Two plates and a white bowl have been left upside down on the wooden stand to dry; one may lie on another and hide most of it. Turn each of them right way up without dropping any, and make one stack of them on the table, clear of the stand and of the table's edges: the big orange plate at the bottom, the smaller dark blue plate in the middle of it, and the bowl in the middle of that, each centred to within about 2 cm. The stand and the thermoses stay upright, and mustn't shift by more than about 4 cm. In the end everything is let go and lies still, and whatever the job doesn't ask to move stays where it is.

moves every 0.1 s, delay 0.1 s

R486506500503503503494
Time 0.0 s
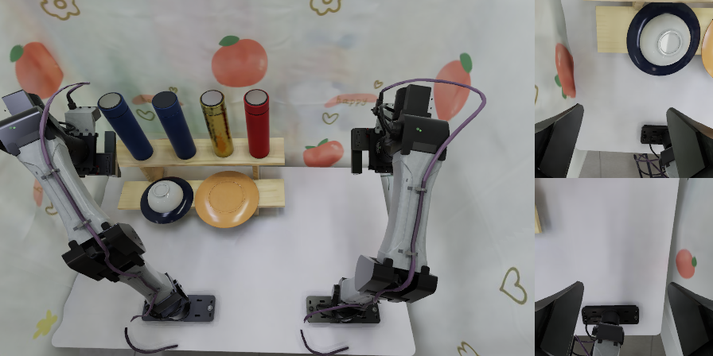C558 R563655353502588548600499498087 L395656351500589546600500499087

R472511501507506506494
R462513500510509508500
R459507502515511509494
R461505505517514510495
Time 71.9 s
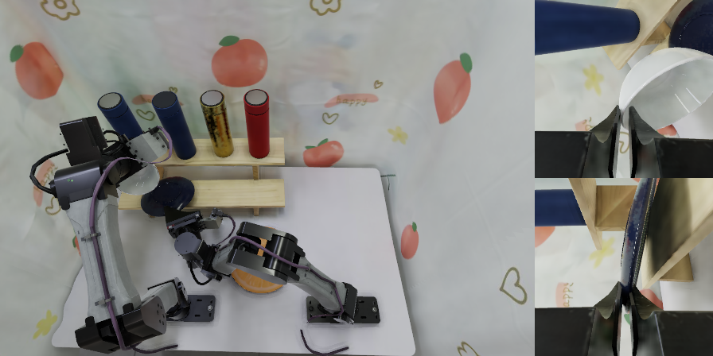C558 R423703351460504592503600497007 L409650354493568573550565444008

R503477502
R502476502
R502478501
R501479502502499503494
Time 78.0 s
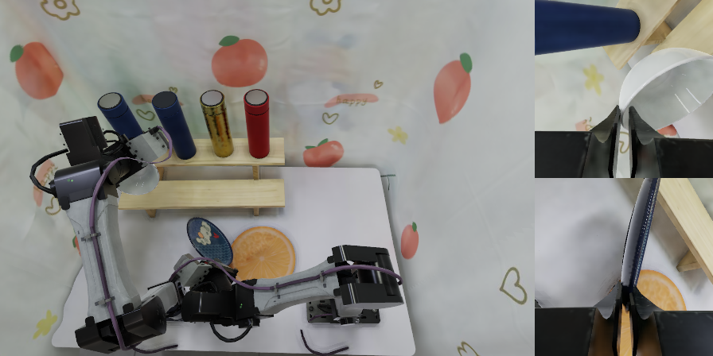C558 R462702309453545576558451565006 L409650355493568573550565444008

R561526497517500463494
R561522500518499462494
R561518502519499462494
R561516504521498461494
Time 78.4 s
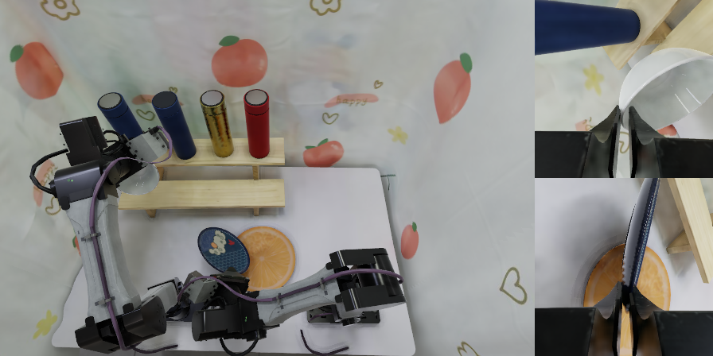C558 R471708304458549577542436564006 L409650355493568573550565444008

R562515506523497459494
R561514509524497459494
R558512512525496460494
R551506514524497465494
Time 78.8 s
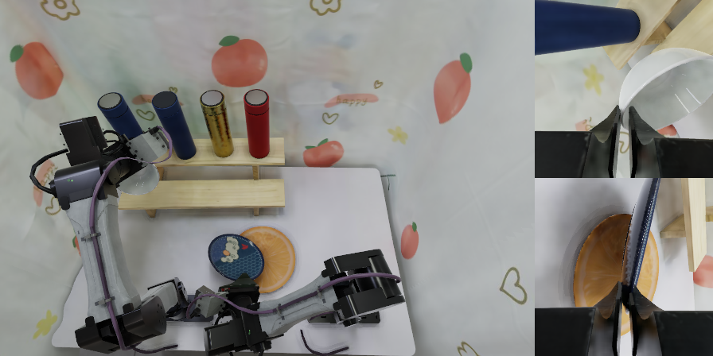C558 R481713301464551578524424561006 L409650355493568573550565444008

R545504515523497469494
R539503515522498472494
R538503516522498473494
R537502516521498474494
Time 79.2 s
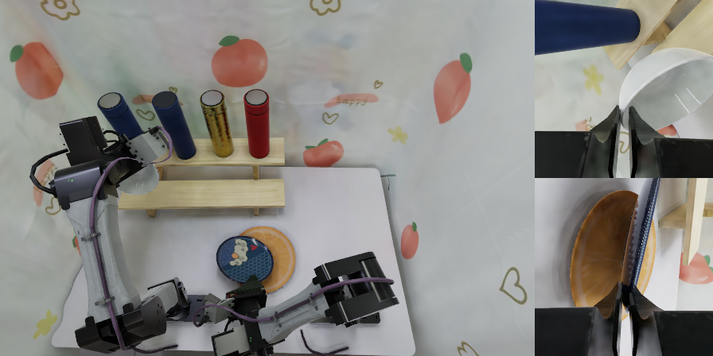C558 R486717301468551580512418557006 L409650355493568573550565444008

R536500516521497476494
R535499516521497476494
R534499516521497476494
R531497515521497477494
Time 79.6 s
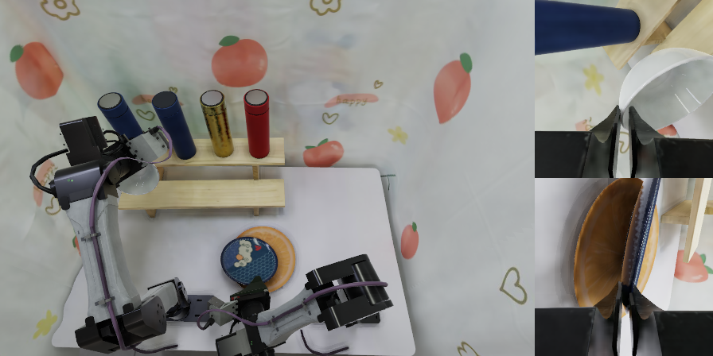C558 R489720301470550581506416554006 L409650355493568573550565444008

R529495515519498479494
R528493515518498480494
R528493515517498481494
R528493515517498481494
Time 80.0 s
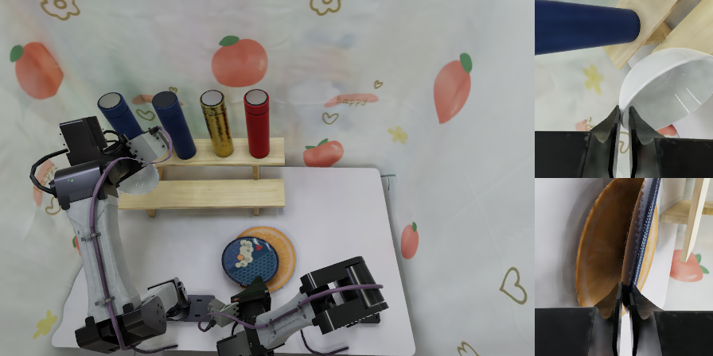C558 R489721301471549582503415552006 L409650355493568573550565444008

R528493515517498481494
R525491514516499483494
R521489512514499485494
R517487510511499488494
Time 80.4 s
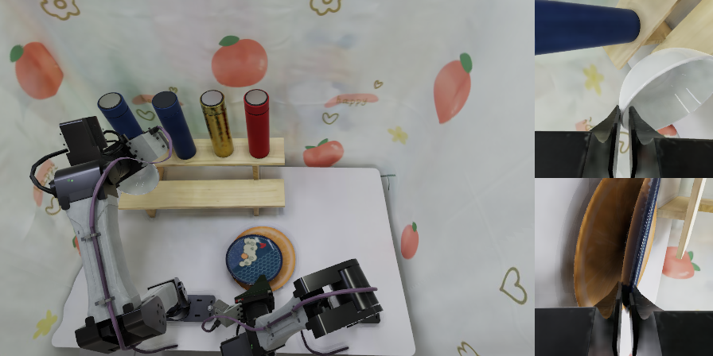C558 R492722303473545585498411546006 L409650355493568573550565444008

R514488508509499489494
R512490506506499491494
R510493504504500492494
R508496503502500494494
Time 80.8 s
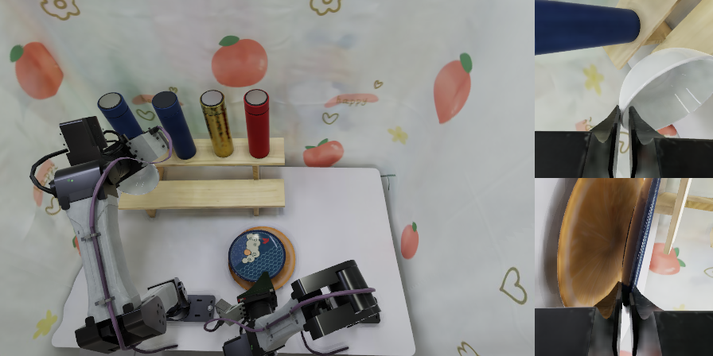C558 R495720305475540588493409540006 L409650355493568573550565444008

R506498502501500495494
R503499501
hold
hold
